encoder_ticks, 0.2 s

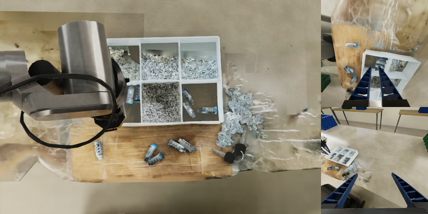R joints 50 -45 -71 -130 63 -66 51, 241 -413 239, 75 31 -59, 39 -92 0, 101. L joints -98 55 -90 -113 -87 -69 87, 325 92 69, 0 0 -100, 97 23 0, 19. Camera 190 -2 893, 15 0 -99, 2 -100 0
2620,1532,1235,568,2770,1301,2632,101,936,2670,1026,757,1054,1264,3035,19

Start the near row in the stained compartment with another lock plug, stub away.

2620,1532,1235,568,2770,1301,2632,101,941,2716,1017,654,1024,1274,3088,20
